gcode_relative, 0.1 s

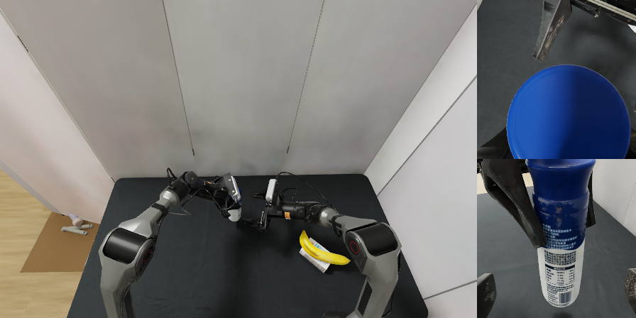R 374 -32 152, 28 90 -34, 95 -30 1, 99. L 395 19 170, 14 -67 -73, -97 -23 3, 47. Camera -63 28 948, 64 -3 -76, -3 -100 1

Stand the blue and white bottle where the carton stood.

T1 G91 G1 X-1.8 Y-6.9 Z2.9 A0.0 B0.0 C0.0 S99.7
T2 G91 G1 X5.3 Y14.1 Z-1.1 A0.0 B-0.1 C2.4 S0.8
